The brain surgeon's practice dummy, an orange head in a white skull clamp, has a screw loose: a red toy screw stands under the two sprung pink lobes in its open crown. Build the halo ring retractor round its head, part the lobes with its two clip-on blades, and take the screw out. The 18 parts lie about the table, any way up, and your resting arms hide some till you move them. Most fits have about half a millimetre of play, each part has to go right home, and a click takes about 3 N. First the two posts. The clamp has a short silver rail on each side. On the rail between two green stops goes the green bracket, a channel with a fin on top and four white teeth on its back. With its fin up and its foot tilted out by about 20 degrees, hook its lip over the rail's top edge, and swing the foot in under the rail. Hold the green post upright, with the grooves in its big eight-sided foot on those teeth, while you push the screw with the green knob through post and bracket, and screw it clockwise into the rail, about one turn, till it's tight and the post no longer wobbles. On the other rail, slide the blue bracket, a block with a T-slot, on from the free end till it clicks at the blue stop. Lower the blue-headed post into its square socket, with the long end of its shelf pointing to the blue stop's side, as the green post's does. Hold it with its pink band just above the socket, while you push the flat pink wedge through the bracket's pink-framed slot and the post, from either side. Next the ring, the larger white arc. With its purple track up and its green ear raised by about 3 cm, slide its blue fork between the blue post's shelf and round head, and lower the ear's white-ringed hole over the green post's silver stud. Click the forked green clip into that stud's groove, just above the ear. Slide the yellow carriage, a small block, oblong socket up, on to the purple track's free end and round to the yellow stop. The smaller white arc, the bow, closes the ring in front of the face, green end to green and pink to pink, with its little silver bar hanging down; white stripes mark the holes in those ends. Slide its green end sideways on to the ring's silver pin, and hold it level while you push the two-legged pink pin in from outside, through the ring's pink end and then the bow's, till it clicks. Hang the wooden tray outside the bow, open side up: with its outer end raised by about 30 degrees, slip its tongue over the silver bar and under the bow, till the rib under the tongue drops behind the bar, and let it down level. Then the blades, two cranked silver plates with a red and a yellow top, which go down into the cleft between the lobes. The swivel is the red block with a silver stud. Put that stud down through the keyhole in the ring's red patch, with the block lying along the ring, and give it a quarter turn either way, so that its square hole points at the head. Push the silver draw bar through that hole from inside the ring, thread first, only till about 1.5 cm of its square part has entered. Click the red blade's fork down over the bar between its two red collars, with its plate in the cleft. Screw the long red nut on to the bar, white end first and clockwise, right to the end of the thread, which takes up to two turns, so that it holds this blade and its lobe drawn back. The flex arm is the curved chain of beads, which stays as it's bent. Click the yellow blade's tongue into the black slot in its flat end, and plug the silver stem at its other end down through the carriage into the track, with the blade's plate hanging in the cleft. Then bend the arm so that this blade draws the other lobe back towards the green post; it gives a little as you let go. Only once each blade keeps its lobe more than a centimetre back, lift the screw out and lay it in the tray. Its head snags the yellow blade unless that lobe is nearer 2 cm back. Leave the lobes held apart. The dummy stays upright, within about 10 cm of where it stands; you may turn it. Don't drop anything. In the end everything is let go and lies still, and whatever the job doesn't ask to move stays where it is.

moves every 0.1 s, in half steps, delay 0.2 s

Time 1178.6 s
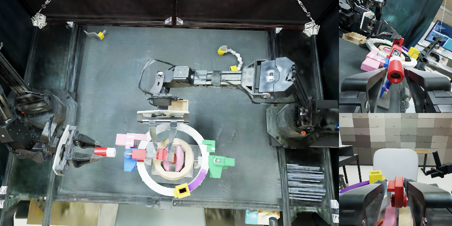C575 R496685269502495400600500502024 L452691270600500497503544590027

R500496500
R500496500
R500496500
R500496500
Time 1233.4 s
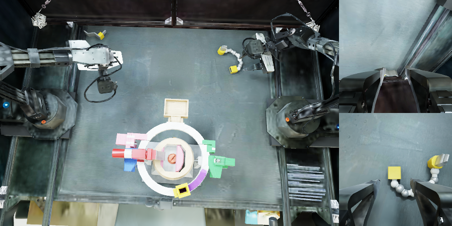C575 R572739365441580494523510403045 L429725361465588533591523535032

L492520561496424465500
L489518567498424465500
L486518569499424467500
L484514572501424468500
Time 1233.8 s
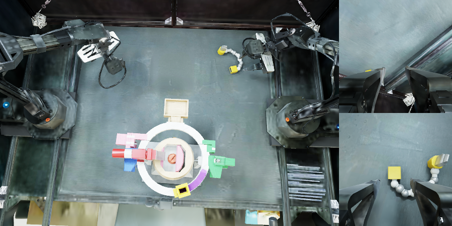C575 R572739365441580494523510403045 L427731370470594514570512570032

L479512576503422468500
L474510581505422468500
L471508584505422468500
L467506586507428471500
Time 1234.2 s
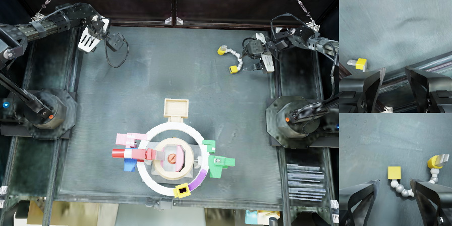C575 R572739365441580494523510403045 L422736382483599500529505596032

L464506589509432473500
L476510583507454481500
L485514579508472487500
L496510560507488493500
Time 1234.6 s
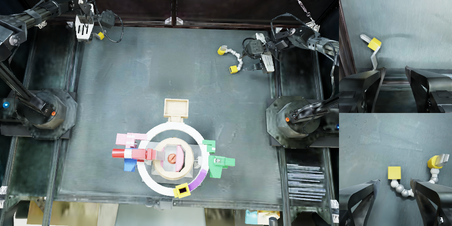C575 R572739365441580494523510403045 L417739393495600497496503600032

L500502549507492493500
L502494535507494495500
L504488527509494495500
L505484521509496495500
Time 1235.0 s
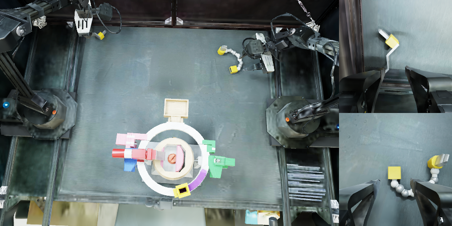C575 R572739365441580494523510403045 L415743401497600496489504599032

L505482519509494495500
L505482519509494495500
L505482519509496495500
L503482519507496495500
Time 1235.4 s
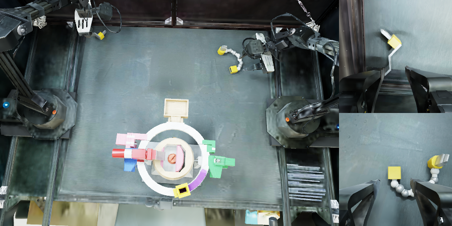C575 R572739365441580494523510403045 L415743401497600496490503599032

L503482519507494495500
L503482519509494495500
L503484519509494495500
L503484517507494495500
L503484517507494495500
L503484517507494495500
L501484516507494495500
L501484516507494495500
L501484516507494495500
L503484517507496497500
L503484517507494497500
L504484515507496497500
L502486513507496497500
L502486513507496497500
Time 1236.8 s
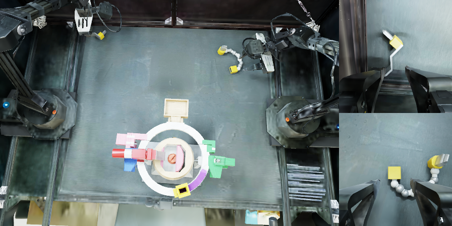C575 R572739365441580494523510403045 L415743402498600497489503599032

L502486513507496497500
L502486513507496497500
L502486511505496497500
L502486511505496497500
R496506497 L502492511505496497500
R492510499 L502498513507496497500
R490516498 L502502513507496497500
R489518494 L501506508504494499500
R489518494 L499510506502494498500
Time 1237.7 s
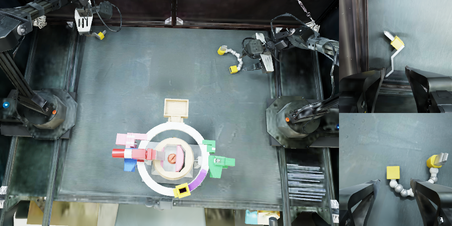C575 R571740365440580495522510403045 L416743403499600499489501599032

R491512494 L497506504
R491512494 L498506502
R491514494 L498508502
R489518494 L498512502
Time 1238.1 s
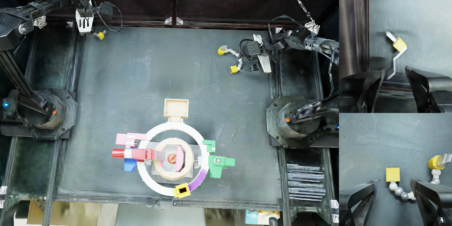C575 R570742365440580495522510403045 L416745403499600499489501599032

R489518492 L498512502
R491514492 L498510502
R491514494 L498508502
R491514494 L498510502
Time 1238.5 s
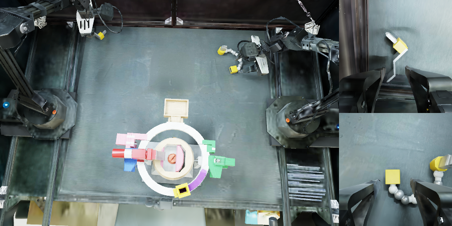C575 R569744365440580495522510403045 L416747403499600499489501599032

R489516492 L498512502
R489516492 L498510502
R493512493 L498504502
R497506493
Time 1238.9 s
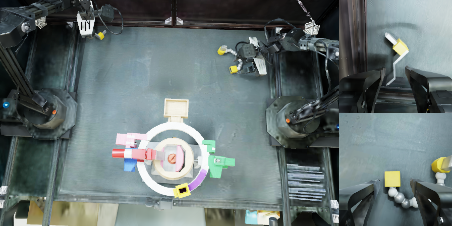C575 R567746365440580495522510403045 L416749403499600499489501599032

R499504494
R499502494
R499502494
R499502494 L500498502
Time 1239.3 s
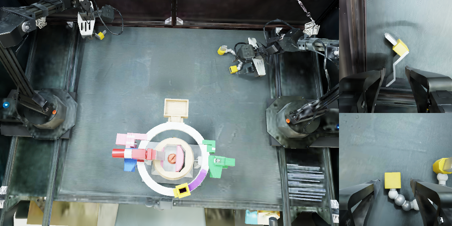C575 R567747365440580495522510403045 L416750403499600499488501599032

R499502494 L500496502
R499502494
R499502496
hold
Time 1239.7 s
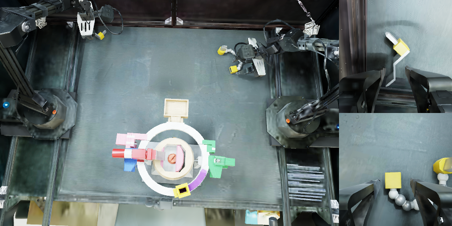C575 R567747365441580495522510403045 L416750403499600499487501599032

hold
hold
hold
L500496502
L502496502
L500496502
L500496502
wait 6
R496504499 L502504500
R494508499 L502508500
R492510499 L502512498
R494512499 L500516498
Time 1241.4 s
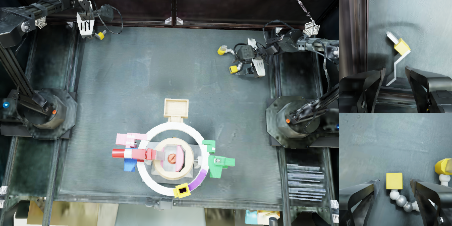C575 R566748364441580494523510403045 L416750404499600500487500599032

R496508499 L498516498
L501514496
L499514494
L499512494
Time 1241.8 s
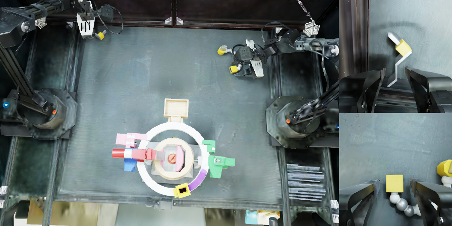C575 R566749364441580494522510403045 L416750404500600501487499599032

L501512496
L499512496
L501512496
L501512496
L501512496
L501512496
L501512496
L500510498
L500506498
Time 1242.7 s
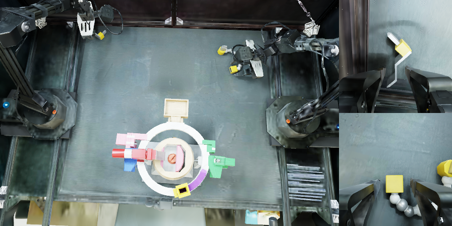C575 R566749364441580495522510403045 L416751404500600501487499599032

hold
hold
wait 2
R500498500500500502460 L502502500500500500468
R500498500500500500460 L500500500500500500468
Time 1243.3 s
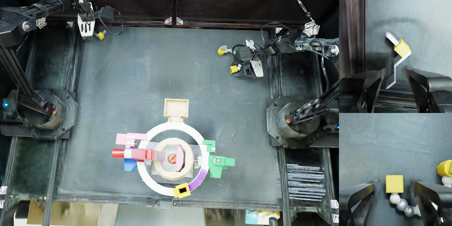C575 R566749364441580494522510403045 L416751403499600500487500599032

R500500500498500500469 L500500500500500500481
R502500500498502500475
R502500502500502500475
R502500502500502500475
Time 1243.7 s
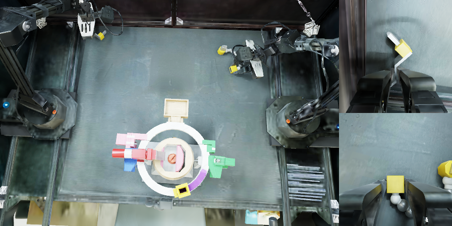C575 R565749364440580494522510403026 L416752403499600500487500599002

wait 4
R502494502 L500496500
R502490502 L502490500
R518466501 L500460500
R534440504 L502428500
R525430510493506505490 L535408498503506492498
R505432517486510508490 L567402497504512487498
R457434525469520515490 L607412480503522480498
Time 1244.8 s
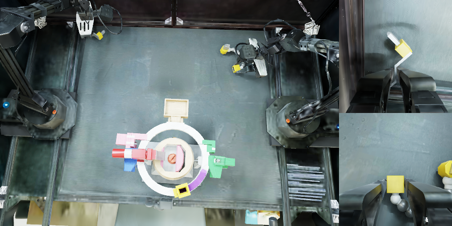C575 R568744363441580493522507403026 L415747402499600497486503599002

R420432527456528521490 L634418466502528478498
R397432523443528523490 L642420451500532476498
R386432515439524524490 L641420447498532473498
R385428507435520521490 L632418437498534473498
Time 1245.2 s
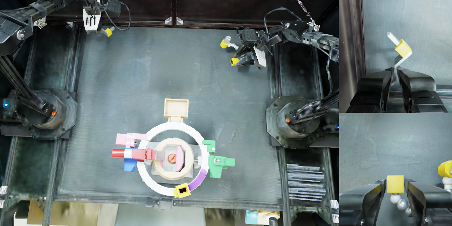C575 R561734366433572485507485401026 L431735397508600495497505600002

R386424505434518519490 L628416428496534473498
R389420497433512515490 L621414419496534473498
R390420491431508513490 L616412412495534473498
R395416486432502509490 L610410405495536473498
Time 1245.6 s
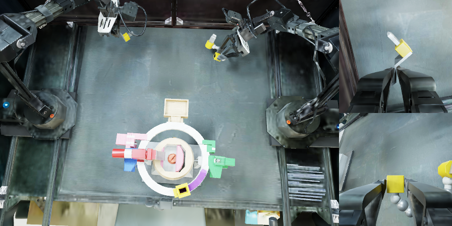C575 R541722366422553466495440420026 L455722383521597487519509598002

R400414481432498507490 L604410400495538473498
R407414474432492505490 L595408393495538473498
R412412469433490503490 L587406385493538472498
R419412466435484499490 L572410388492536474498
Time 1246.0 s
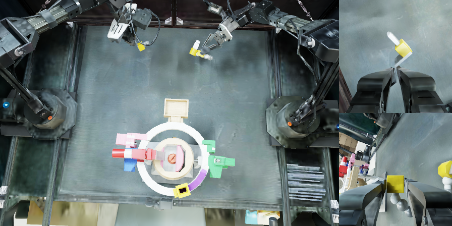C575 R526712363421535450493413451026 L469712369528593478537511592002

R426412461436480497490 L562414397494534475498
R434414456438474494490 L544430420495526479498
R441414455439470492490 L532444441497520483498
R452416451443466488490 L520460469500512488498
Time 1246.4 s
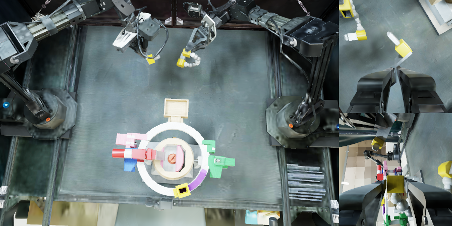C575 R511699356429510431487401499026 L481700349534587465557511581002

R458418450445462487490 L511470484502506490498
R468426452454462486490 L508474489501504492498
R475432455460462487490 L508474491501504492498
R485444467473470493490 L507476493503504492498
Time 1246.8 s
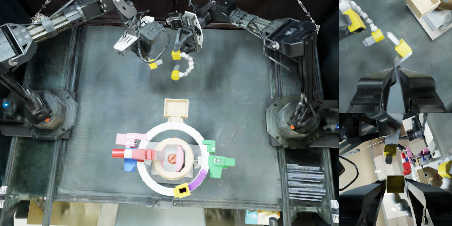C575 R504690349442492419473408528026 L482698346534586463560510579002

R492454478482478499490 L507476493503504492498
R498466489493490505490 L507476493503504492498
R501472496499496506490 L507476493503504492498
R500474498503498507490 L507476493503504492498
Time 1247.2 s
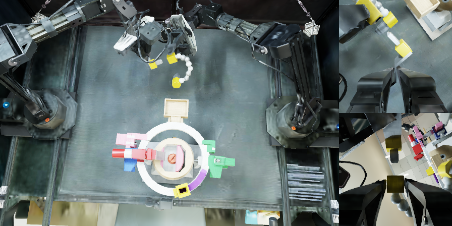C575 R501685343456480413459418540026 L482697346534586463560510579002

R500476498503500507490 L507476493503502494498
R500476498505500509490 L507476493503502494498
R500476498505500509490 L507478493503504494498
R500476498505500509490 L507478493501504492498
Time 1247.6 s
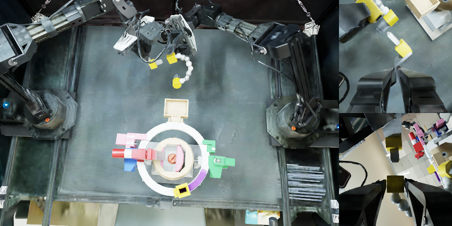C575 R501685343456480412458418540026 L482697346534586463560510579002

R500476498505500509490 L507478493501502492498
R500476498505500509490 L507480493501502494498
R500476498505500509490 L505480495503502494498
R500476498505500509490 L505480495503502494498
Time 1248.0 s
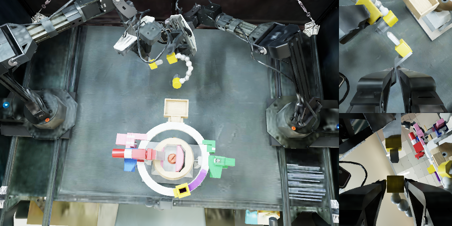C575 R501685343456480412458418540026 L482697346534586462561510579002

R500478498503500507490 L505480495503502494498
R500482498 L507480495503502494498
R501486496 L507480493501502494498
R501486496 L507480493501502494498
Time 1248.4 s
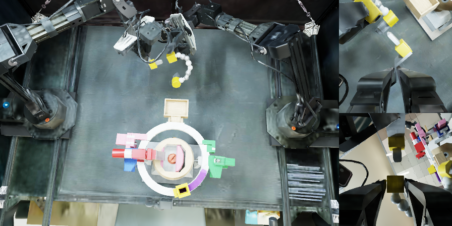C575 R501684344456479412460417540026 L482697346534586463561510579002

R501486496 L507480493501502494498
R502486498 L507480493501502494498
R502486498 L507480493501502494498
R502488498 L505482495503502494498
R502488498 L503488496
R502488498 L502492498
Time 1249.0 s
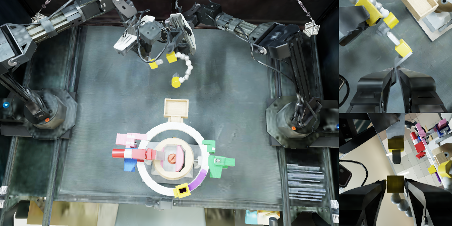C575 R501684344456479412460417540026 L483696346535586463561509579003

R502488498 L502494500
R502488498
R502488498
R502488498
R502488498 L506500501498500498498
R502488498 L512502502495500495498
R500490498 L512502502495500495498
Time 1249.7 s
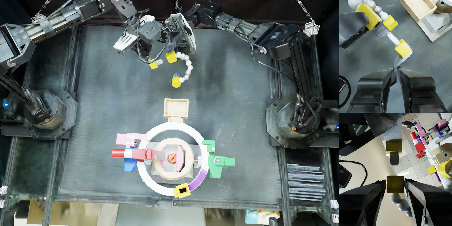C575 R501683344457479412460417540026 L483695345536586463561508578003

R500494498 L513506506494500497498
L515510509492498497498
L512514510494498499498
L506512511
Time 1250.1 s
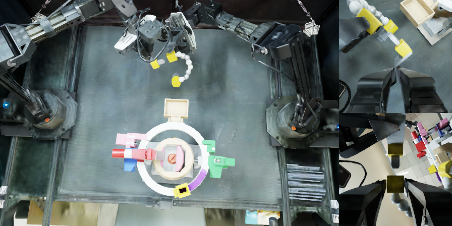C575 R501682343457479412461417539026 L485693344539583460563508578002

L502512513
L500512510
L500512510
L500512510
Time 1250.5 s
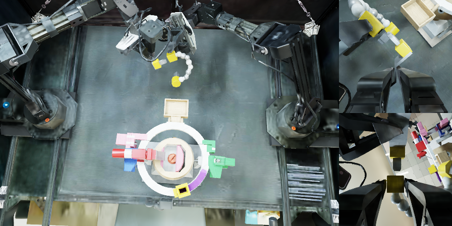C575 R501682343457479412461416539026 L486693344539583460563508578002

L500512510
L500512510
L500512510
L500510510
L499506506
L499504504
hold
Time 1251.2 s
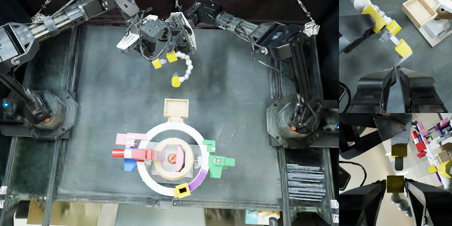C575 R501682343457479412461416539026 L486695345539583459562509578002

hold
L502498502
L501494504
L505490507
L509490508
L511492506
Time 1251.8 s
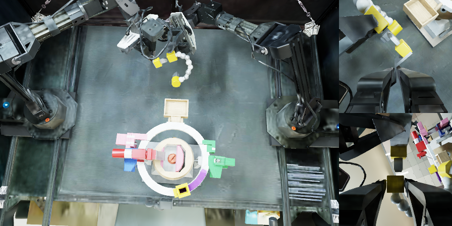C575 R501682343457479412461416539026 L486694346539583460562509578002

L513494504
L516494503
L518492501
L520492501
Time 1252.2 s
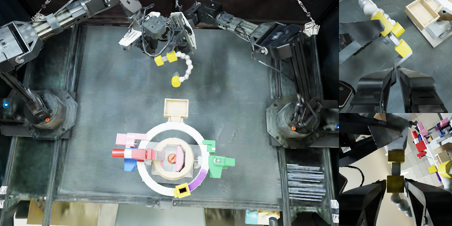C575 R501682343457479412461416539026 L488693347539582459562509578003

L518494501500502498498
L518494501
L518494499
L520492499
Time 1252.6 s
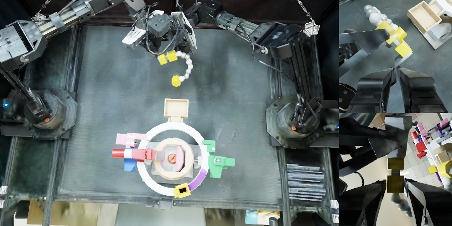C575 R501682344456479412461416539026 L491692347539582459563509577002

L518494499502502498498
L516494499
R495502495 L500500500500500500498
R495500493 L500500500
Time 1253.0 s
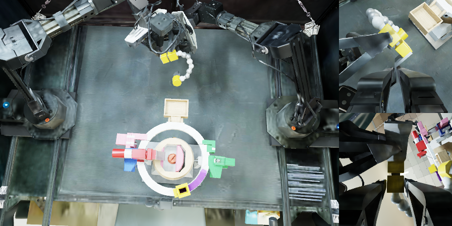C575 R502682344457479412461417539026 L492691348539582459564508577002

R493502493
R495500493
R495500493
R495500493
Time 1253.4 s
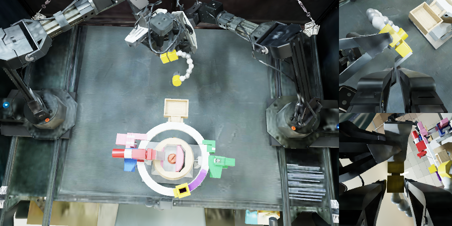C575 R502682344457479412461417539026 L492691348538582458564509576002

R495502493 L502500498500498500498
R495500493 L505498497498496502498
R495500493 L505498497
R495500493 L504498499498494502498
R497500495 L504498499
R497500495 L504498499500494502498
R497500495 L505496497500494502498
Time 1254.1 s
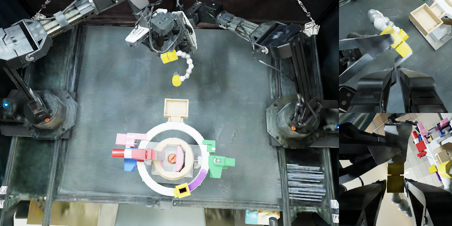C575 R502682344456479412461417539026 L493691348539582458563510577002

R497500495 L506496499
R497500495 L504496499
R497500495 L506496499
R497500495 L506496499
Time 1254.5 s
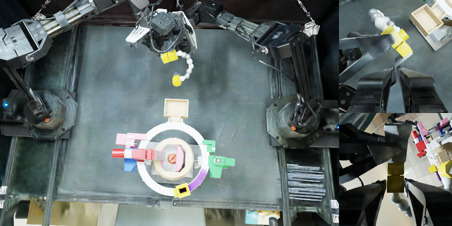C575 R502682344457479412461417539026 L493691348538582459561511578002

R497500495 L506496501
R497500495 L506496501
R497500495 L504498499
R497500495 L506498499
